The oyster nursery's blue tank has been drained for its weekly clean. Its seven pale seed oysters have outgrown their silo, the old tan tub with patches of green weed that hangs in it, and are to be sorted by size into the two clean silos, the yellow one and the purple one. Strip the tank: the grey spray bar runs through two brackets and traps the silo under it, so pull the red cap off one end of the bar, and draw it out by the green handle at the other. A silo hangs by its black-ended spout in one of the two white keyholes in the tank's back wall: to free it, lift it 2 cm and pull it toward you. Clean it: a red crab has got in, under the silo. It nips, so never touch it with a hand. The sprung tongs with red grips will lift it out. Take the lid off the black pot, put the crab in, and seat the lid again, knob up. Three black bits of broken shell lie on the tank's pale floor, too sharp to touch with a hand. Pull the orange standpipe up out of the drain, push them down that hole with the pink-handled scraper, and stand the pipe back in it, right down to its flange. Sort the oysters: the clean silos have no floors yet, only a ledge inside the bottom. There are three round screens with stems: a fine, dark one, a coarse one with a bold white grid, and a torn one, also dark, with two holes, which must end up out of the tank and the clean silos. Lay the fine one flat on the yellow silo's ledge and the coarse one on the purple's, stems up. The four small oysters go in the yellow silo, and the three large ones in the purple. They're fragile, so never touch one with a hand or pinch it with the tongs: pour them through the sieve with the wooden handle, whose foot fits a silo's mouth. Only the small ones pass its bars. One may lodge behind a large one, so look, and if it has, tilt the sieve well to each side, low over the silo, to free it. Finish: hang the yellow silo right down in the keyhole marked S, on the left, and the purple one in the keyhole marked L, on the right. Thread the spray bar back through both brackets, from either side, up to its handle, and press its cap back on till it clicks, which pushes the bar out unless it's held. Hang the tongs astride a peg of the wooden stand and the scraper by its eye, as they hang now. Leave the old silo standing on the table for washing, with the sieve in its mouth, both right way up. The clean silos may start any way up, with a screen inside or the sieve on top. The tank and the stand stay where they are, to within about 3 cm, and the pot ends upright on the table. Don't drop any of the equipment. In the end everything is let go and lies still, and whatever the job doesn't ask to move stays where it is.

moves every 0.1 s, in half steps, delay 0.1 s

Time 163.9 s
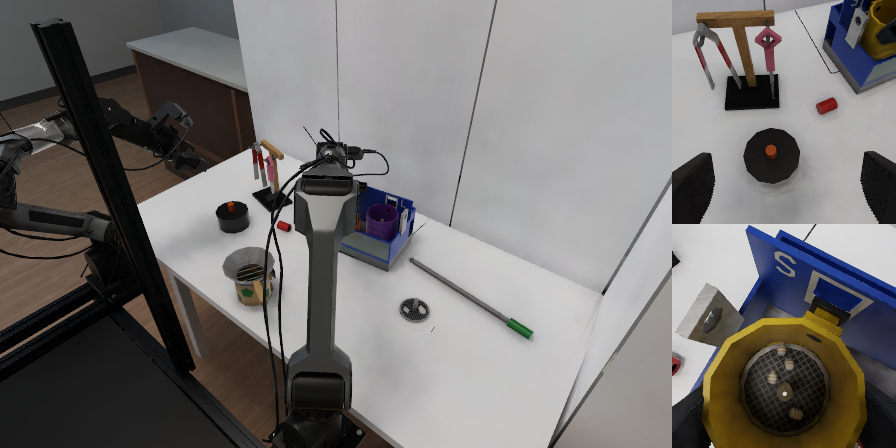C538 R503661476502586551600500497078 L422629477562567541555500417089

R504500507
R504500507
R504500507
R504500505
R504502505
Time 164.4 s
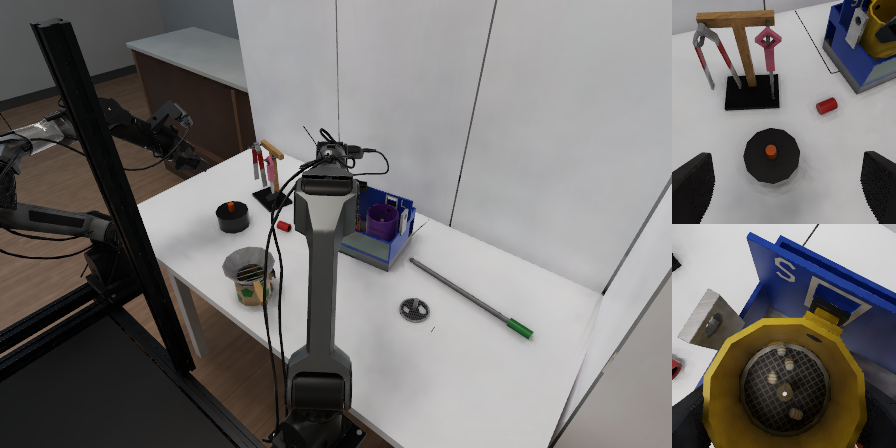C538 R503660477502586552600500497078 L422629477562567541555500417089

R503504503
R503504500
R500504500
hold
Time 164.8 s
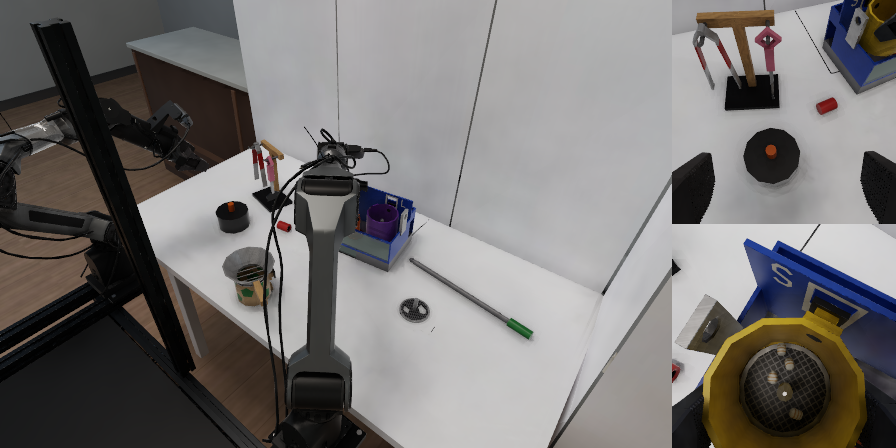C538 R503660477502585552600500497078 L422629477562567541555500417089

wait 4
R500500500
R501500502503500500490
R503500503
R504500505
R505502503
R505504503
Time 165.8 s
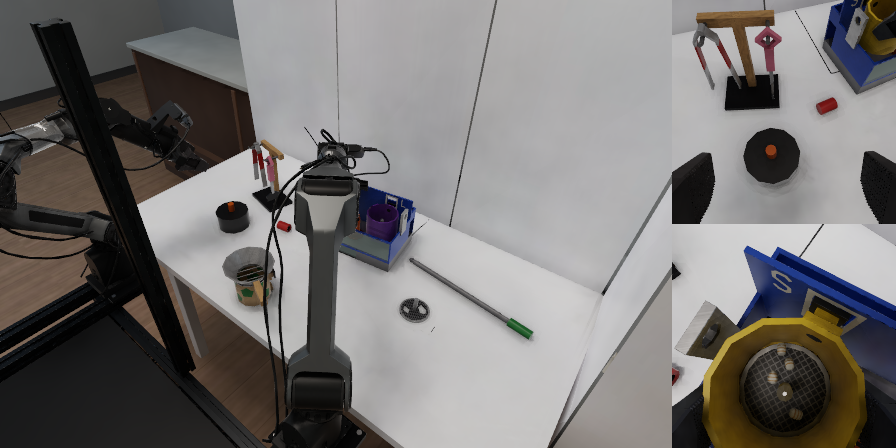C538 R503660478502585553600499497078 L422629477562567541555500417089

R505502503
hold
hold
hold
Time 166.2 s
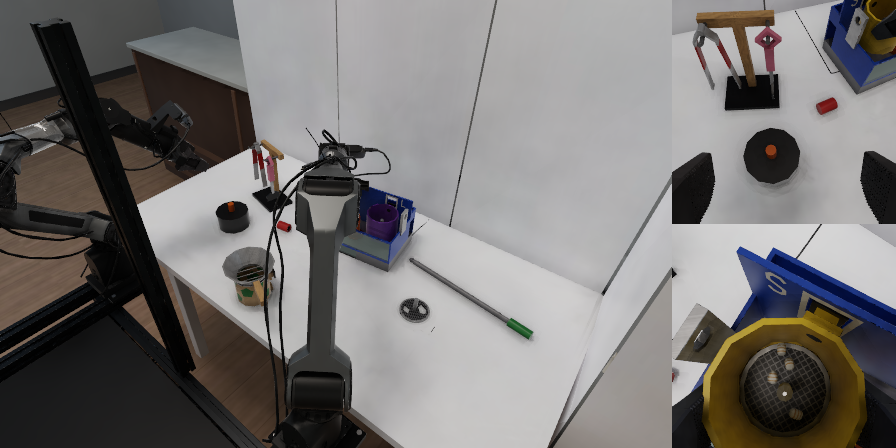C538 R504661479502584554600499497078 L422629477562567541555500417089

hold
hold
hold
hold
hold
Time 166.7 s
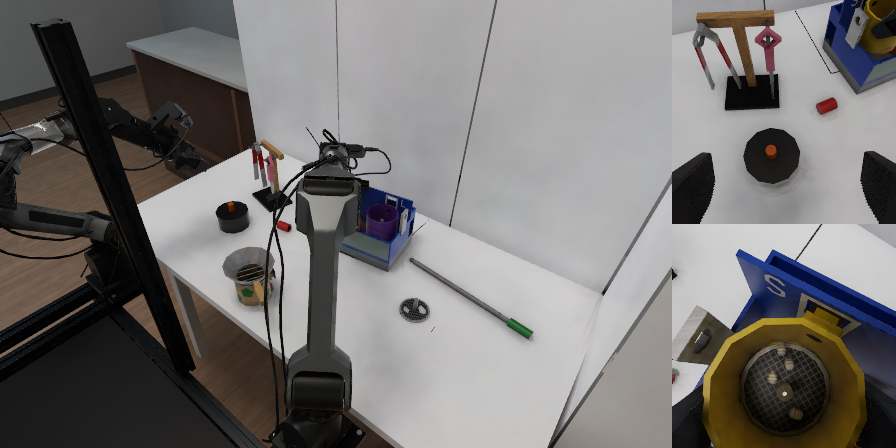C538 R504660479502585553600499497078 L422629477562567541555500417089

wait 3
R501500502
R503500503
R505502506
R505502506
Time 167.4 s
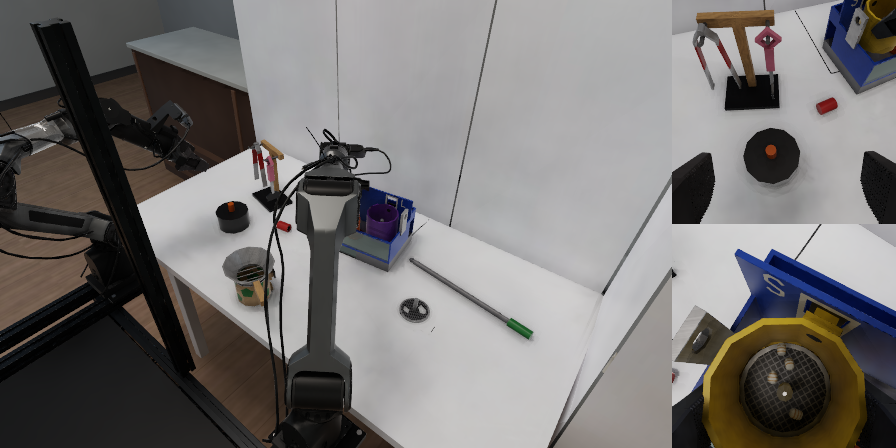C538 R504660479502585553600499497078 L422629477562567541555500417089

R505506503
R506508501
R504516499
R504522499
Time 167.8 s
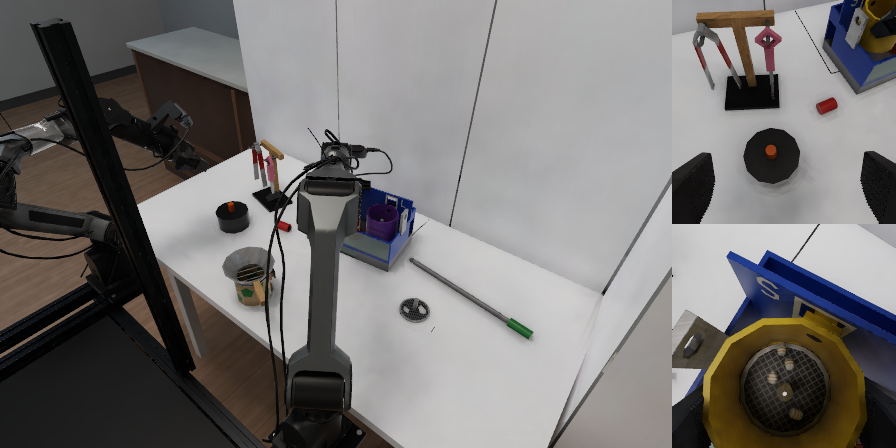C538 R505661479502585553600500497078 L422629477562567541555500417089

R498528501
R494532502
R494526502
R496524501
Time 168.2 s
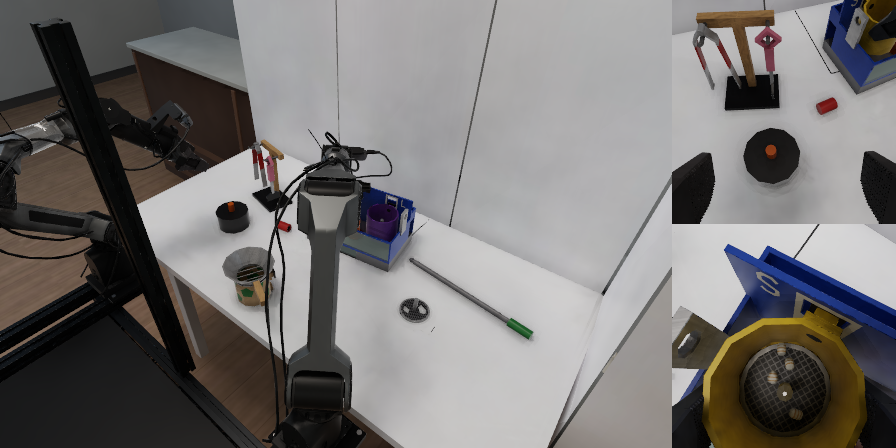C538 R505663480502585553600500497078 L422629477562567541555500417089

R497520500
R497510500
R497504500
R497504500
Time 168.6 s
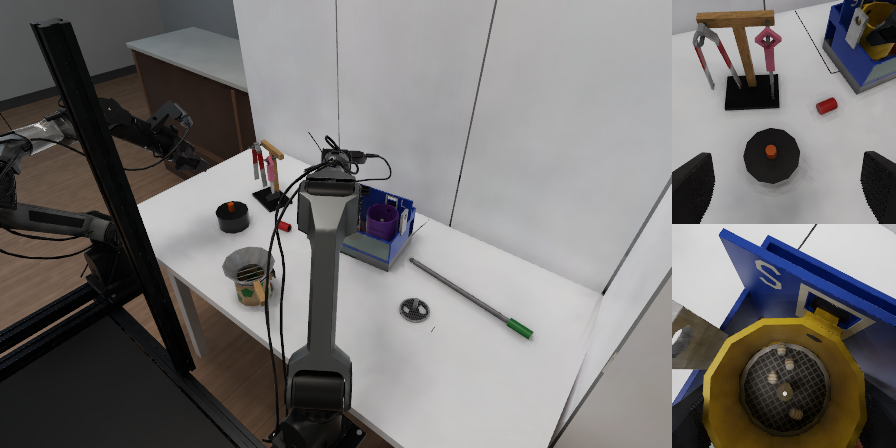C538 R505665480501585553600500497078 L422629477562567541555500417089

R500504500
hold
hold
hold
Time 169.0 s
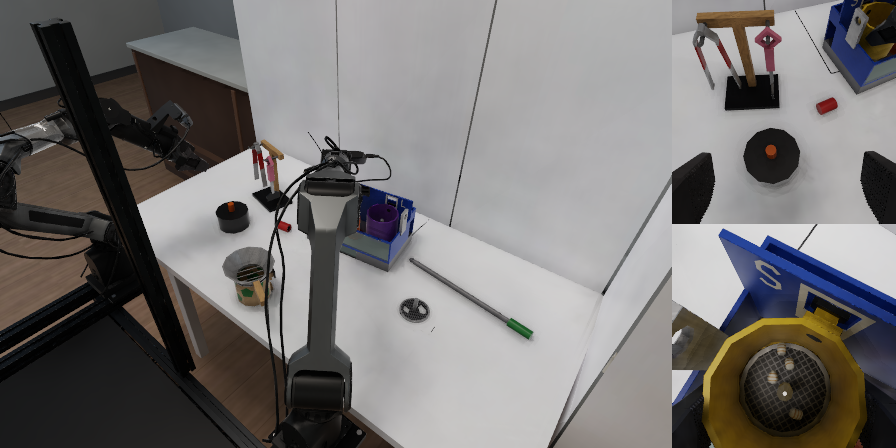C538 R505665480502585553600500497078 L422629477562567541555500417089

hold
hold
R500502500500500500514 L500500500500500500460
R499502498500498500512 L500500500500500500460
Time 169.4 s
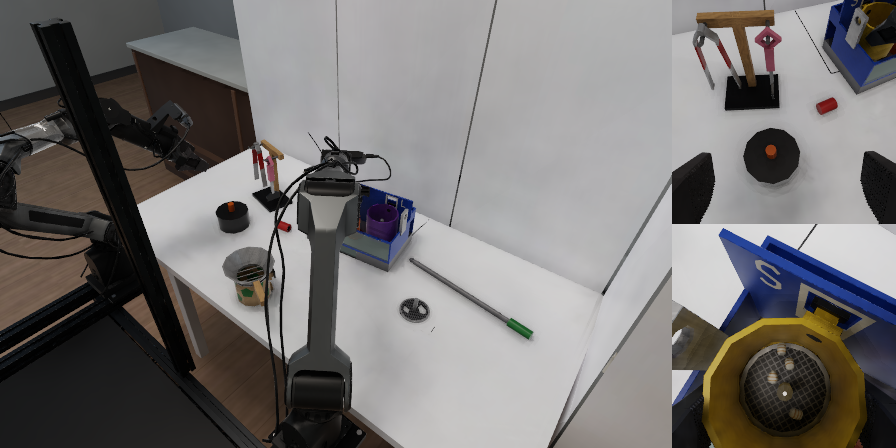C538 R505665480502585553600500497078 L422629477562567541555500417083

R500502500500500500510 L500500500500500500470
R499504496 L500500500500500500489
R499504496
R499504496
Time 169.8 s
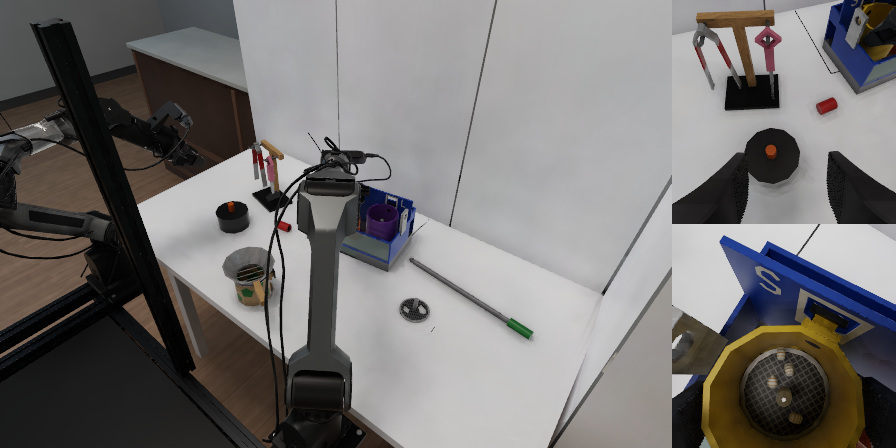C538 R505665480502584555600499497088 L422629477562567541555500417047

R499502496
R499502496
R499478480 L505516472495510509500
R498452463 L514530444488522517500
R507432445497498500500 L512542415494534536500
R513420437499498498500 L508544397502542550500
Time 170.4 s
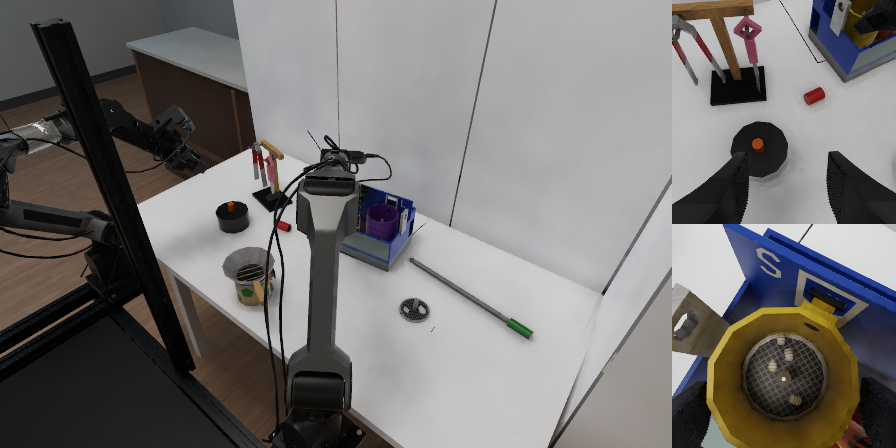C538 R505663476502585553600499497088 L424632471562571533548500412047

R537446410491492495500 L503534412519542557500
R562476387482486491500 L501522435532538557500
R581498368475480489500 L520506468542536551500
R590506364473478489500 L541496490548536546500
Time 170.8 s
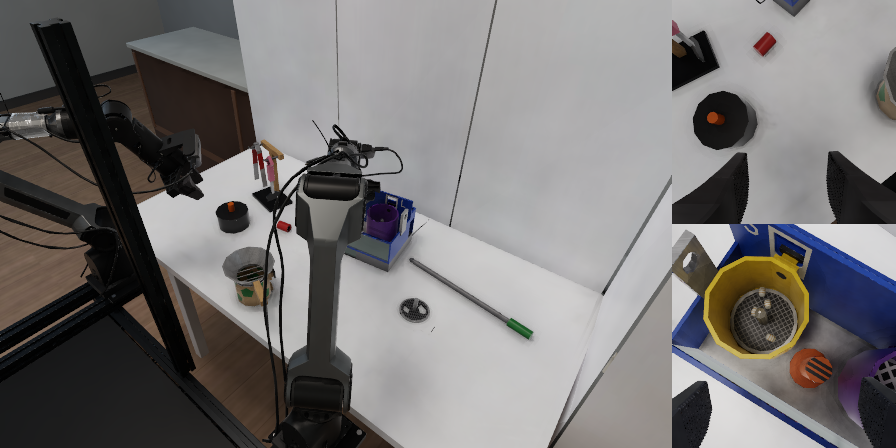C538 R511654462503588548600496502088 L426638456544586524518518403047

R596510369473474489500 L576504507538542546500
R603514376471472487500 L600516514524546548500
R613522389471472487500 L611548530500546547500
R621528398470470486500 L608574543483546545500
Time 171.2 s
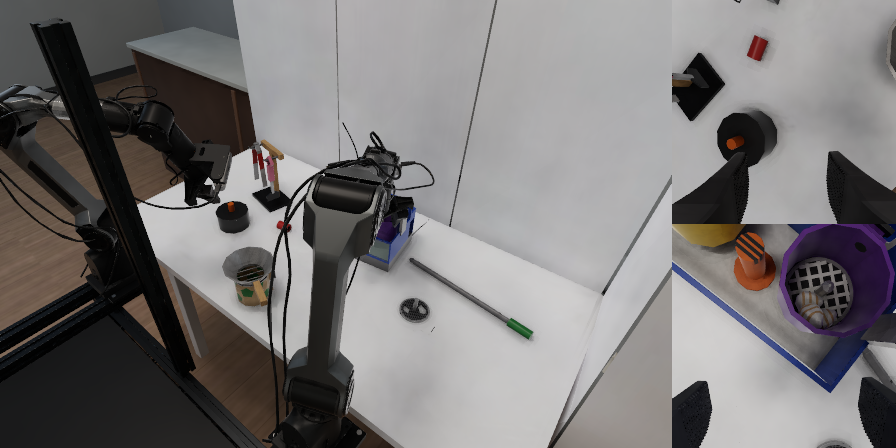C538 R528656440503594534598491515088 L439640456526591531487535407047

R627534408469470487500 L600590558471540531500
R632540414467468486500 L594594567468536521500
R638544419466468484500 L582596580468532508500
R642542424466468484500 L571598589470528501500
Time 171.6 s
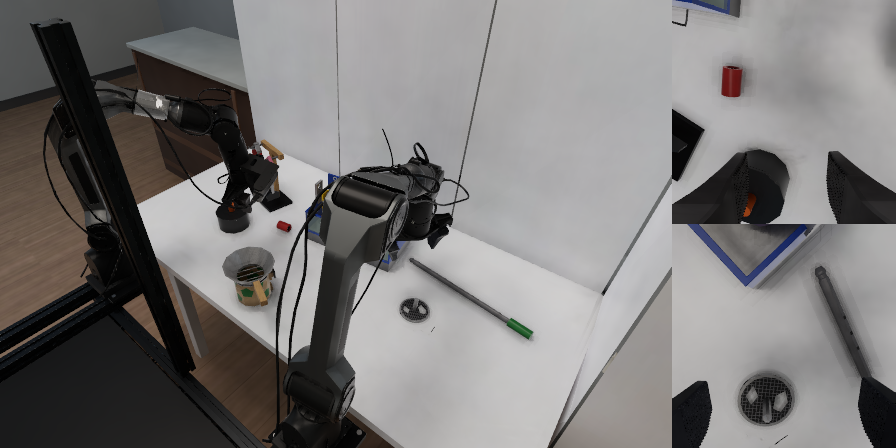C538 R552662424506598516593489534088 L456658466509599509460512409047

R642538424466468484500 L556594593475524495500
R642538424466468484500 L545590592480520491500
R642538421464468485500 L533568574485514489500
R642538421464470485500 L522550557490510490500
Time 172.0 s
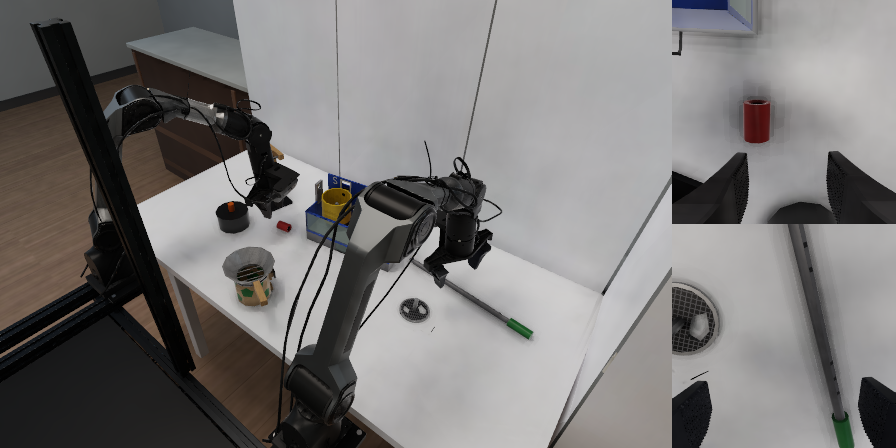C538 R573668413513599503586488549088 L463672479510599495451500413047

R638536422466472487500 L512524534496506493500
R632534427469472487500 L508508516499502496500
R605526442474476490500 L506498508
R580518455481482492500 L504496505
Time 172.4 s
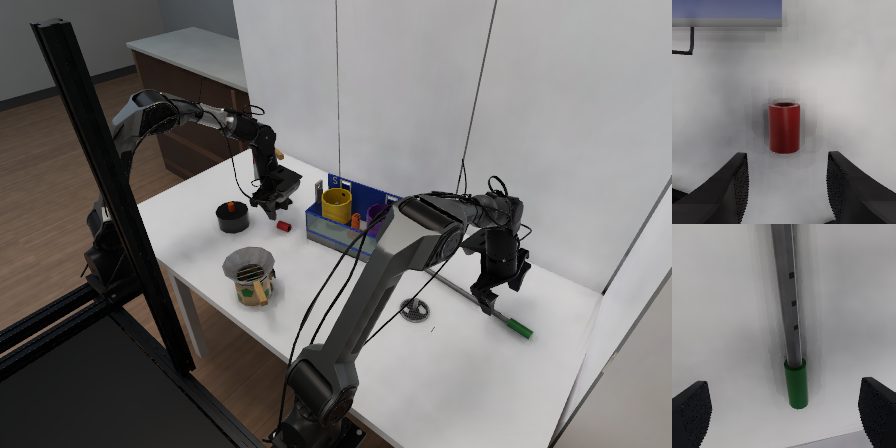C538 R595675402521597488577491563088 L465677484513599491448498414047

R544508474489490496500 L501496504
R520502489493494498500 L500496503
R507498496 L501496502
R503498497
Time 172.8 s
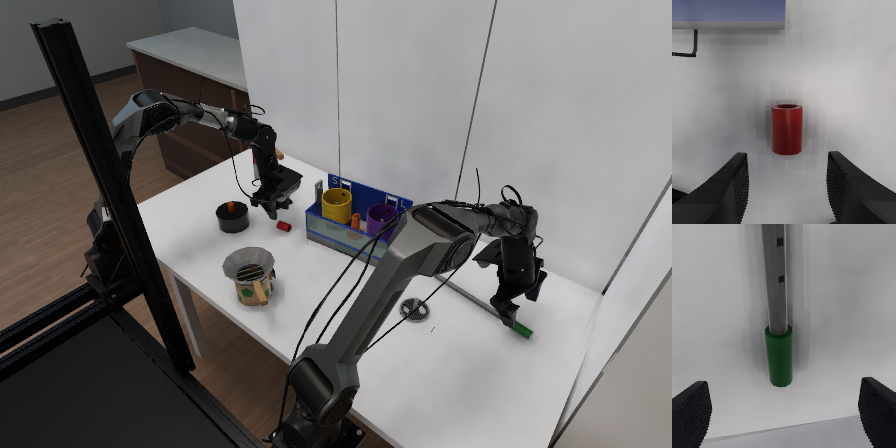C538 R602677397524596484573493567088 L465677484513599491448499414047

hold
hold
R503510497498498501460 L503516500
R506520495500500500460 L505536496502502499500
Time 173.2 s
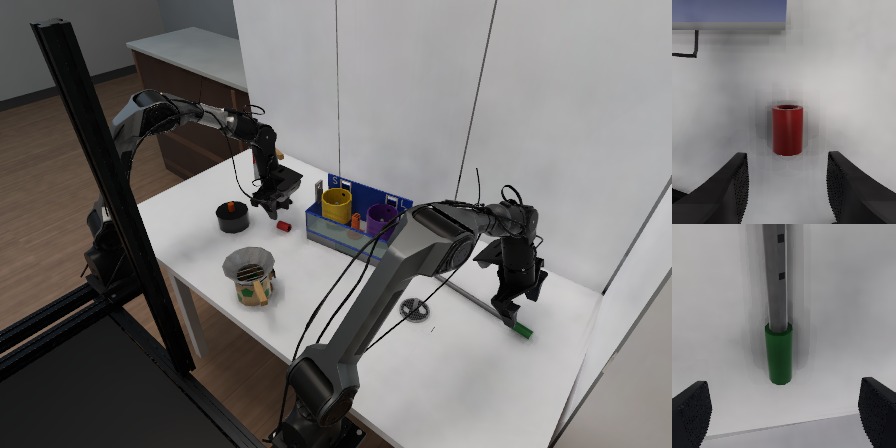C538 R602677397524596483573494568082 L466677485514599491448499414047

R506530492500500500471 L506554495
R508534491500502500490 L502568490
R508540488 L503562487
R508546488 L503554487
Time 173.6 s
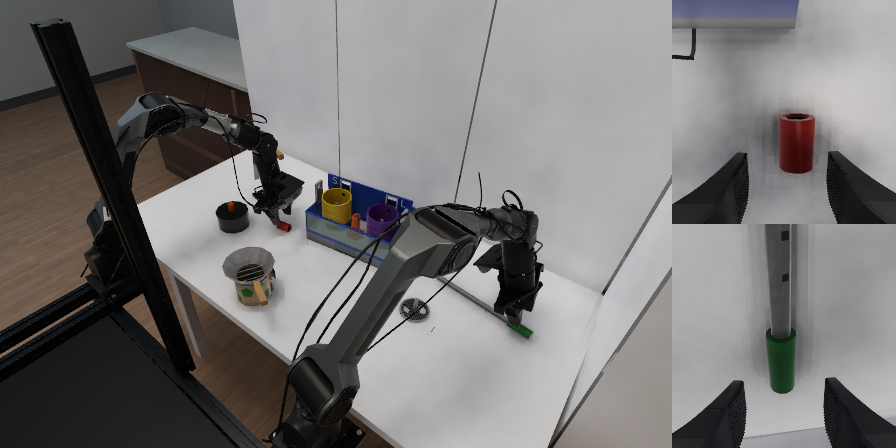C538 R603680396523596482573495568047 L467684485515599492448501414047

R508548488 L502534490
R510546490 L498522491
R506532492 L498512491
R503518495 L497510490
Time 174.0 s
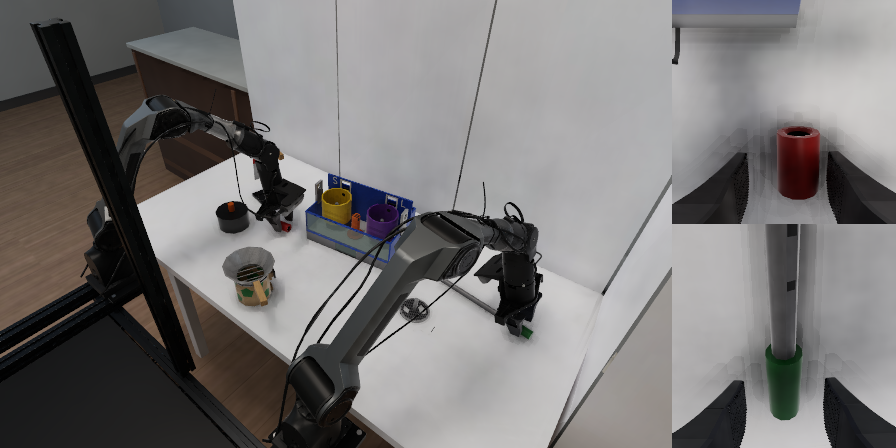C538 R604687395523596482572496569046 L468688485515599492448501414047

R502510496 L495510491
R500506497 L495510491
R500506497 L496508493
R500504497 L498506494
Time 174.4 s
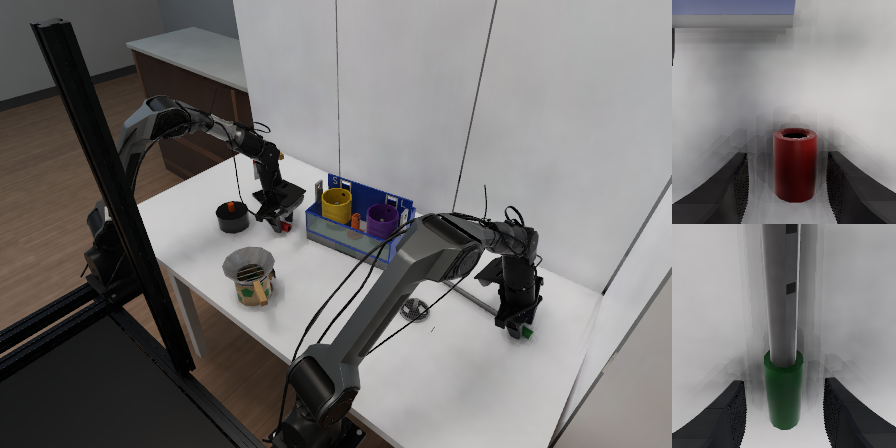C538 R604688394523596482573495568046 L467689484514599492448500415047

L499504498
hold
hold
hold
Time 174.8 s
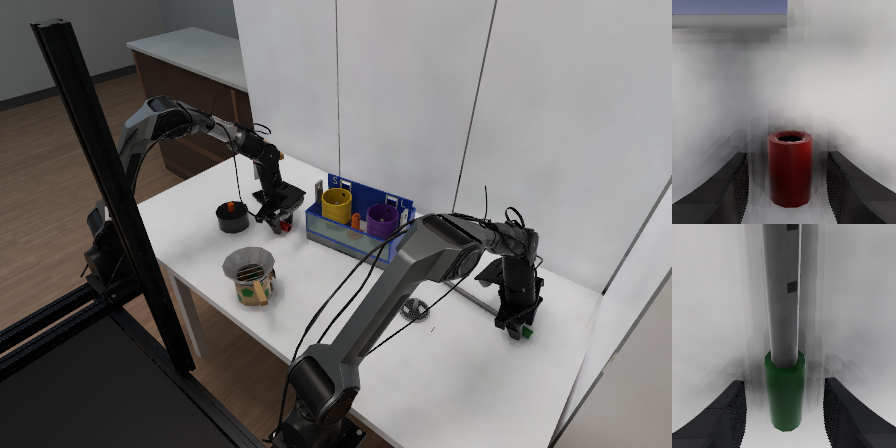C538 R604688394523596482573495568046 L467690484514599491448500415047

hold
R500500500500500500460 L500500500500500500460
R500500500500500500460 L500500500500500500460
R500500500500500500468 L500500500500500500467
R500500500500500500481 L500498500500500500478
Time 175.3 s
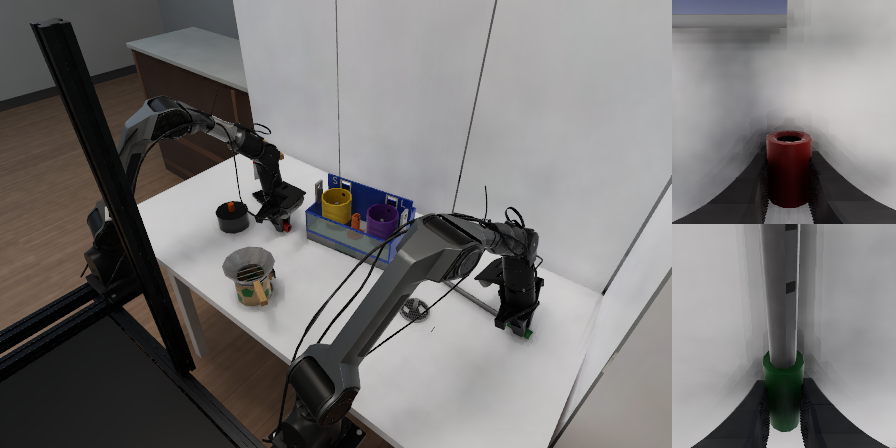C538 R604688394523596482573495568020 L467690484514599491448500415023

R500500500500500500481 L500498500500500500478
R500500500500500500481 L500500500500500500478
R501470502502498499490 L498466501
R504440505 L500434503500500497490
R527400527514484489490 L508384506499496486490
R552366553525472480490 L515344511498492476490
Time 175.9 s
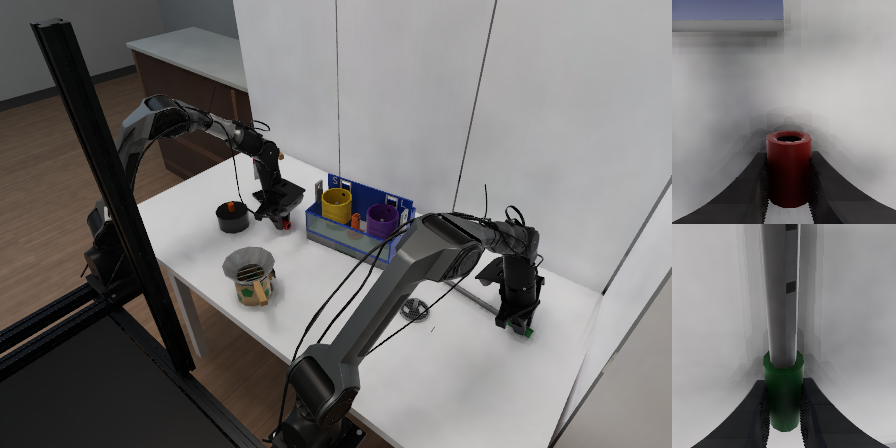C538 R605686394524596483572494569020 L467685483515598491447500415024

R571350574534464472490 L521322516498486466490
R576350583539460468490 L524314516497484461490
R548378580532466473490 L536328522489478449490
R520406574527472480490 L546340527483472439490
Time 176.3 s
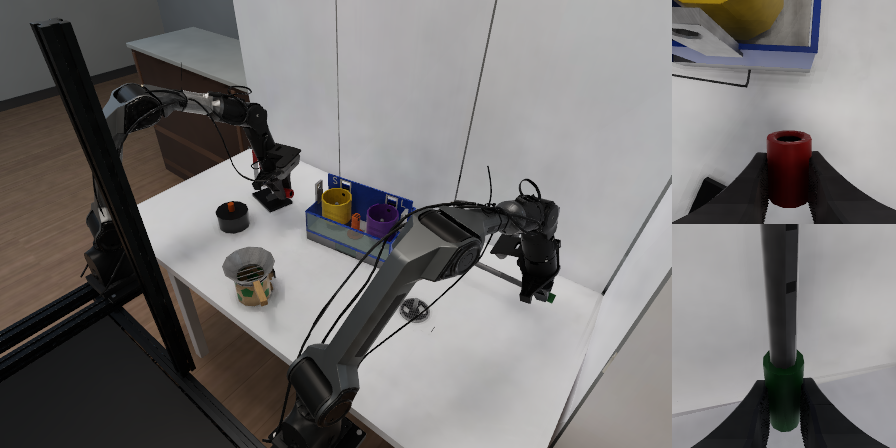C538 R615667404536593503558475578020 L471659486533594492455508411024

R495438556517484489490 L555378532477466431490
R483458545511490491490 L563406539476462427490
R484468534508494494490 L570440544476460424490
R489474525506496495490 L567462546474458425490
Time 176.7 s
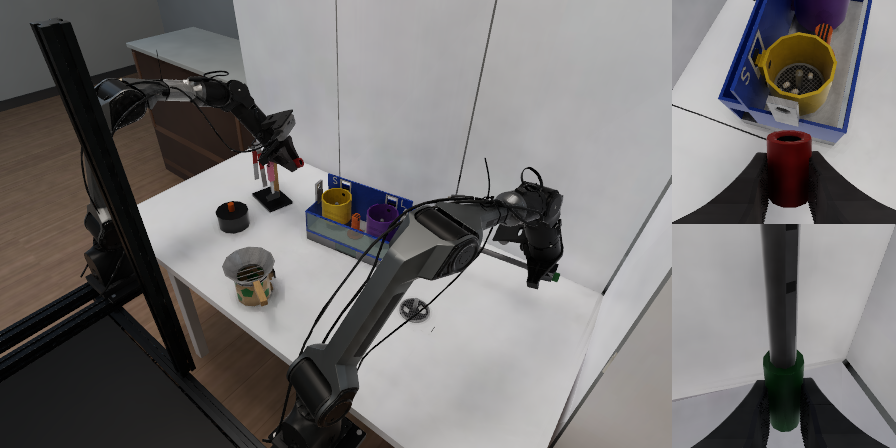C538 R615660411540591513549467580020 L482641491570571490479507403024

R496478517506498498490 L556474542479464437490
R497480513 L543482537482472450490
R497478513 L526488525490482469490
R497478513 L511488514494492484490
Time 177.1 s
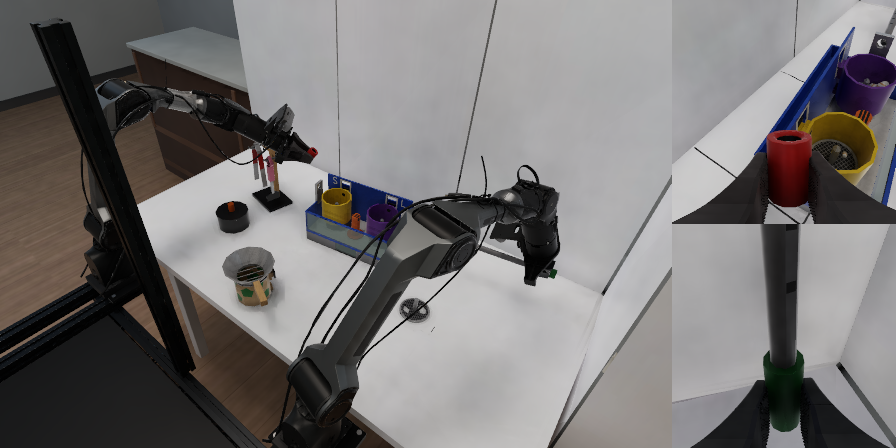C538 R615660411541590513549466580020 L490639496589546498497500400024

R499480511 L504490507499496493490
R498484510 L499492506
R499488508 L498494504
R499494506 L498496504
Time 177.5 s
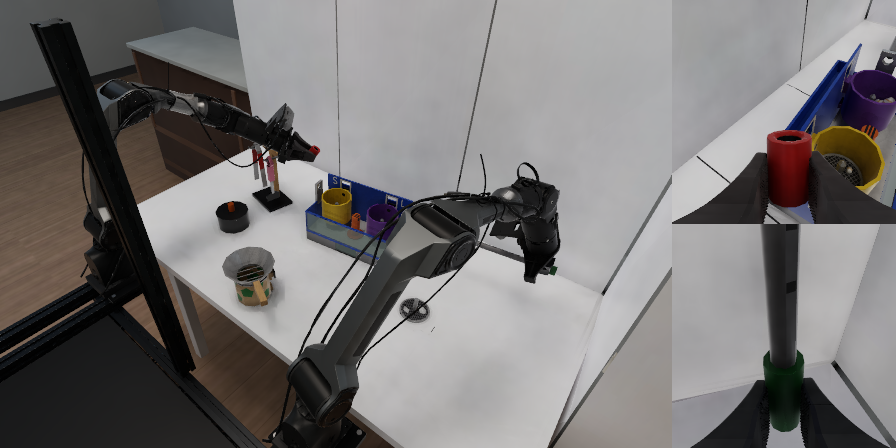C538 R614658412541590515549465580020 L491638497590544499499500400024

L500496503
L500496503
hold
hold
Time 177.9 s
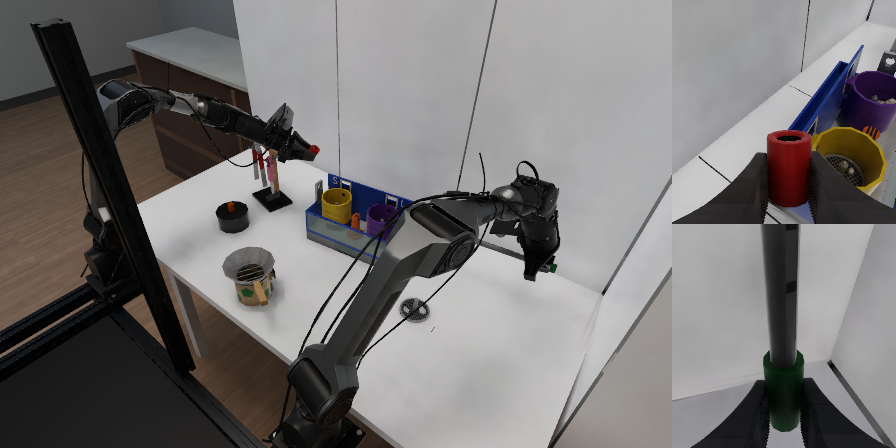C538 R615657413542590515548464580020 L490638497590544499499500400024

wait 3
R497500500
R493502501
R491502502
R488502502
R487506503
